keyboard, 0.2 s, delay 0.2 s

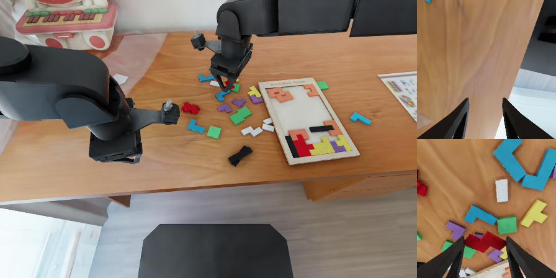R 56 358 385, 1 100 -1, 47 0 88, 52. L -150 329 165, 1 100 0, 24 0 -97, 41. Base. Camera 409, 0 87 50, 100 0 0

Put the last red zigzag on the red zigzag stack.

R> a25 r4 s8 i1 x8 L> z3
